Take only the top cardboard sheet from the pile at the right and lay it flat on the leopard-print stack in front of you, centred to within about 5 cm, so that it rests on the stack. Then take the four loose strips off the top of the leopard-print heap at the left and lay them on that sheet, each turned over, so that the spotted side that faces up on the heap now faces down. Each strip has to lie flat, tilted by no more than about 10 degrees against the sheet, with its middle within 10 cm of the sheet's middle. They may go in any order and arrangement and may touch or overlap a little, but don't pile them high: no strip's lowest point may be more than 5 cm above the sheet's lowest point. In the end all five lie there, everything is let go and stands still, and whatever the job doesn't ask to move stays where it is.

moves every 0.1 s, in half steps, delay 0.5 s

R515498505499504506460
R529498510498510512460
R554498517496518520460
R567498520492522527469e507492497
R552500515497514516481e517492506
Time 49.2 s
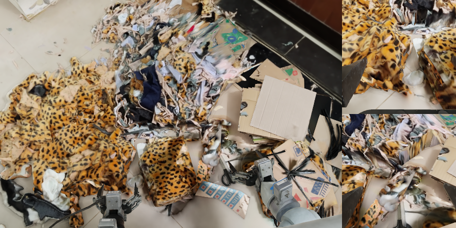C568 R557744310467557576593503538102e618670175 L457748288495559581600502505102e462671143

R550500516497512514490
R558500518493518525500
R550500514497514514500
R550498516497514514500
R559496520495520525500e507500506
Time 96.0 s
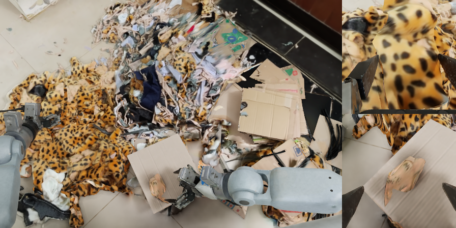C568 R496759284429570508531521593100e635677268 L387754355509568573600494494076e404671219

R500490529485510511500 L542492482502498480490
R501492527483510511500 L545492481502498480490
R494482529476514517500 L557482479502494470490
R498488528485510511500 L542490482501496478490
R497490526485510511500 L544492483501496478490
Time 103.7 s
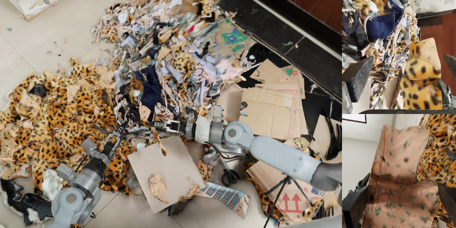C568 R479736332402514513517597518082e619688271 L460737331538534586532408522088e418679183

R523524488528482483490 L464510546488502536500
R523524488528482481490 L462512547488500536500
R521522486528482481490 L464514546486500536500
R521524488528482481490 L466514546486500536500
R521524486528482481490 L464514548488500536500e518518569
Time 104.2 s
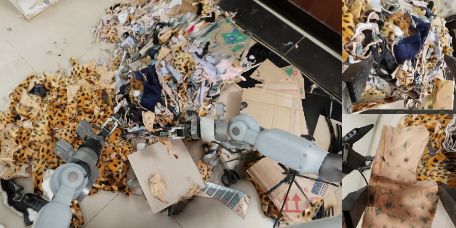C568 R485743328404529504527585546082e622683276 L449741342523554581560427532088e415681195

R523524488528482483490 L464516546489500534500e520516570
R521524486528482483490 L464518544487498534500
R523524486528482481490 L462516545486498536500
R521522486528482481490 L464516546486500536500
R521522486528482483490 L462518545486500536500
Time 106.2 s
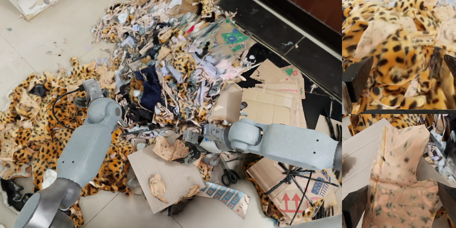C568 R502770317431572502514511598082e628672284 L415766376458571557588516544088e429684250

R501516496 L495512505
R502518498 L495514505
R502514498 L497510504
R501508496 L500504502
R501502496
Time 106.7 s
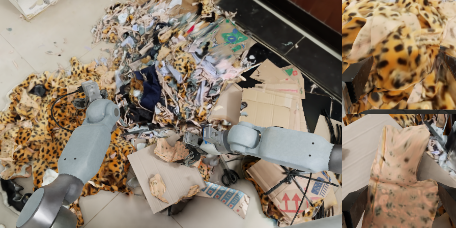C568 R502775318431572503514509599082e626674283 L413771378458571557588516544088e431683253

hold
hold
hold
hold
hold
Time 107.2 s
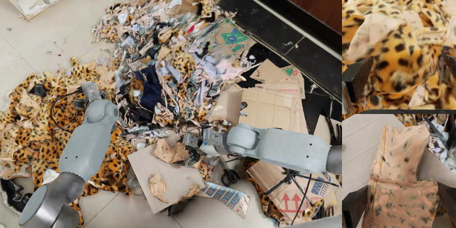C568 R502778317431572503514509599082e625675283 L412773378458571557588517544088e432683254

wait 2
R500500500500498500520 L489504494500500500482
R500500500500498500520 L480506490500500500482
R500500502500500498516 L472508486500500500486
R500500502500500500506 L480506490
L489508492
L495510495
L497516493
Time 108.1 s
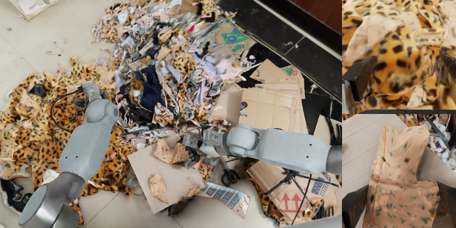C568 R502778317431572503513509599089e625675283 L412773378459571557588516544079e432683254

L499518494
L501514496
L497512495
L497512495
L499508496
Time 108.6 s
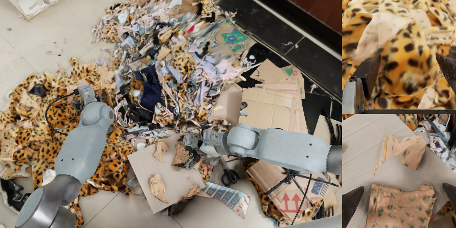C568 R502778317431572503513509599100e625675283 L408774377459571557588516544071e430683253

L501504496
hold
hold
L500504498
L500506498
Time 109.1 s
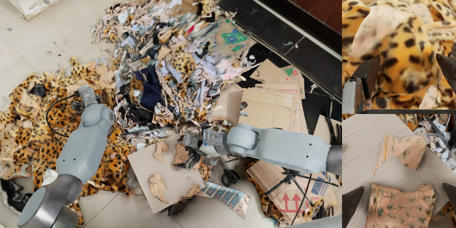C568 R502778317431572503513509599100e625675283 L408777376459571557588516544071e431684253

L500506498
hold
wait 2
L498500500500500500473
L500500500500500500473
L500500500500500500481
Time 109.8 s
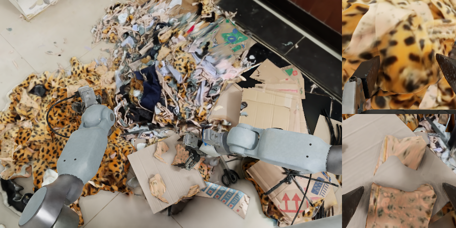C568 R502778317431572503513509599100e625675283 L408778376459571557588516544071e432684253

L500502498498500500486
L500502498498500500486
L500500500500500500486
hold
hold
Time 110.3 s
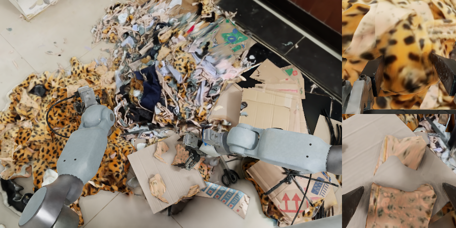C568 R502778317431572503513509599100e625675283 L408778376458571557588516544059e432684253

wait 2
R500482500 L500490498
R500464500 L500478498
R499438504 L498452500
R497424505498502502500 L498430502
R493432507492506509500 L502418502
R491450506487510512500 L508418502503500496490
R497464505483512511500 L508418500503500495490
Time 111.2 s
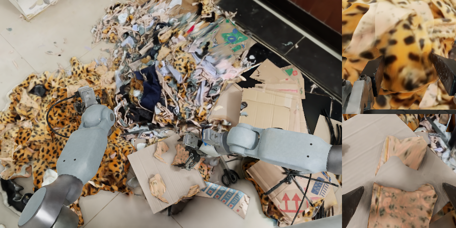C568 R502776316431573502513509599100e626675283 L408777376459571557588516544059e431683252

R497478504489506506500 L504442501
R497484505488508508500 L514450491508500489490
R494482507481512512500e503512484 L528450473512500480490
R496486509483512511500 L522446474512500482490
R496486511481514512500 L534460472513498478490
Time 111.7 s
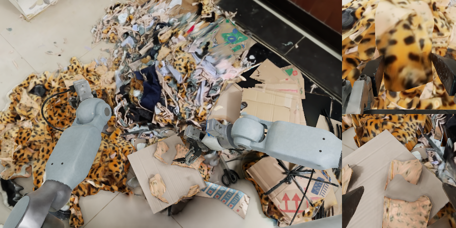C568 R501762318428569501518518597100e630671283 L409762374459572556588515544059e424681247

R493480507474516515500 L546472465517498469490
R494478511474518517500 L546478456517498467490e468492426
R493478513474518517500 L544476456517498467490e472490427
R492480511472518517500 L549474459519500467490
R494480511472518517500 L548478455517498467490
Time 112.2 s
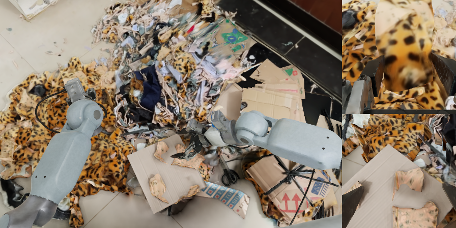C568 R500756319422562498523533591100e631672281 L414750370469573561589500546059e417680237

R494480511474518517500 L546480454517498467490
R494480511474518517500 L548476457517498467490
R492478509472516517500 L544480454517498467490
R492478509472516517500 L544480456517498467490
R494478511474518517500 L542482454515498466490
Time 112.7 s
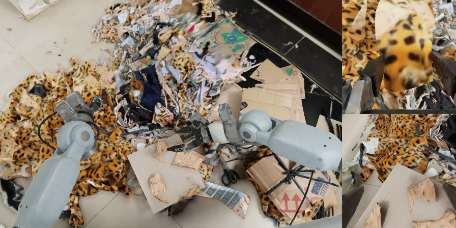C568 R497749322412548497529558576100e631675277 L426746359490569572583466545059e411679220

R492480509472518517500 L544480454517498467490
R492480509472518517500 L544480454517498467490e516502434
R492480511474518517500 L545484452515498466490e521504437
R494482509472516517500 L544482454515496466490
R494482509472516517500 L544482454515496466490
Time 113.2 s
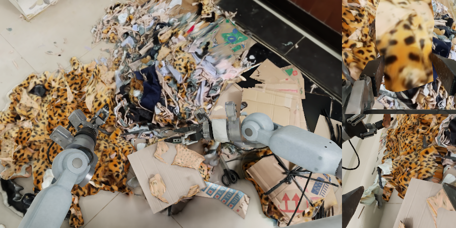C568 R494742325406533501528579554100e630678274 L439741348509557581566435538059e410676203

R494480511472518515500 L548484455517498467490
R493480507472518515500 L544484454517498467490
R489476504474516517500 L542486454515496466490
R489478506474516517500 L542488456515496466490
R475478511474518517500 L552488458515498466490
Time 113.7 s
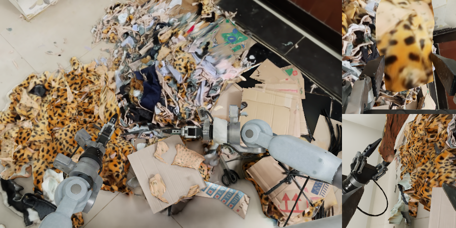C568 R492736328402519509521594528100e629682269 L451736337522539589541413528059e413676188

R465480513476516516500 L550490463512498470490
R470486508483510511500e482514498 L536496475508498479490e537518479
R474496509493504505500 L532500494504500491490e530520492
R470502508 L531500508
R467502510 L532496513
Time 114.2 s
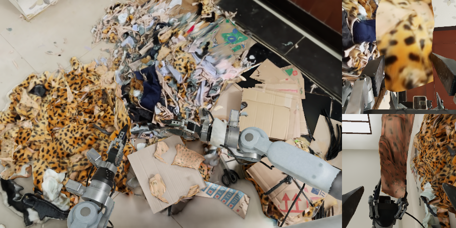C568 R490730332403508521509600502100e627686263 L464731327529516594511402513059e421678177

R474504509 L529494510502500498490
R480506506 L523494509
R485504505 L517496508
R487504503 L513496507
R487504503 L515496507500500498490
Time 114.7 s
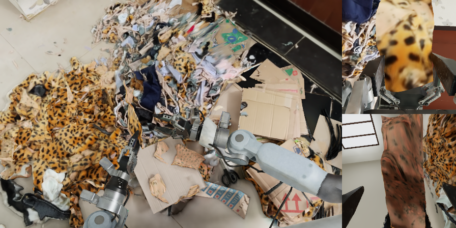C568 R482728334404503527501600492100e622690263 L474731323530508595498400509059e429683174

R485504503 L515496507
R487504505498502500500 L515496507
R491502502 L507498504
L504496503
L499496504
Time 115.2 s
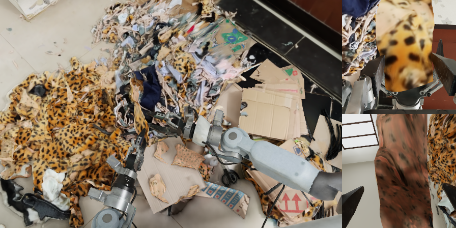C568 R477728336404503527501600492100e618692265 L479731324530507595497400508059e431685175

L500496502
L500496502
hold
hold
hold
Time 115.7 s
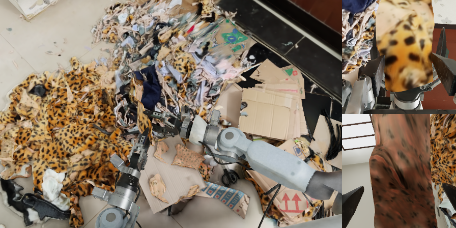C568 R475728336404504527501600491100e616693265 L481730325530506595496400508059e433686175

hold
R500502500500500500460
R500502500500500500460
R500500500500500500463
R500500500500500500481
R500502500500500500484
R500502500500500500485
R500502500500500500485
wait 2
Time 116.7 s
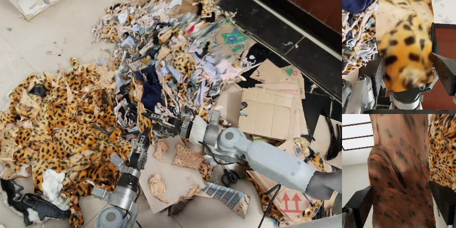C568 R475728336404504527501600491070e616693265 L481730325530506595496400508059e432686175

hold
hold
L500500500502500500515
L500500500502500500515
L502500500500500500512
L500504500
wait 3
L488502487
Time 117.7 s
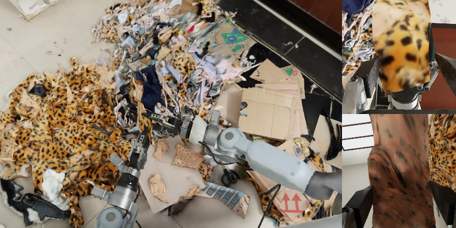C568 R475729336404504528501600491070e615693265 L481730325530505595497400507070e432686175

L477500475
R505502497505496497490 L454502466499500506500
R507504493507494495490 L440502463498500510500
R509504496507496495490 L439502467498500512500
R517512485516492491490 L438508485496500522500
R525518477524486484490 L432512502496502530500
R521514486517490489490 L451506508497502522500e484486501
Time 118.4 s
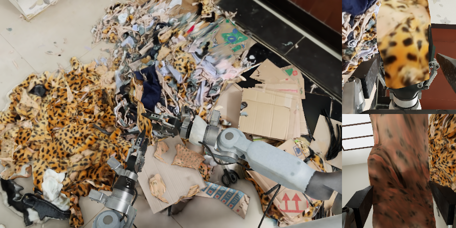C568 R475729336404504527502600491070e616692265 L478730322530506595497400507072e430684174

R519510486519488490490 L451510510497500522500e487488501
R524520474524484484490 L439516510496500530500
R521514486517490489490 L449510508496500522500
R518510483516490491490 L450506512496500522500
R523516476523484486490 L442514513496500530500
